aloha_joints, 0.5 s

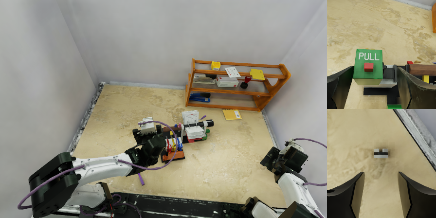R joints -31 61 24 -8 2 1, 223 -458 58, 57 -42 -71, -59 -81 0, 55. L joints -54 76 33 15 -61 -31, 300 144 146, 95 21 -24, 24 -97 11, 71. Camera -83 53 819, 62 4 -79, 8 -100 2
[-0.935, 1.332, 0.574, 0.261, -1.070, -0.539, 0.80, -0.541, 1.062, 0.415, -0.134, 0.028, 0.018, 0.62]

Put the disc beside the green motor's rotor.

[-1.031, 1.282, 0.600, -0.044, -1.177, -0.691, 0.80, -0.541, 1.062, 0.415, -0.134, 0.028, 0.018, 0.62]
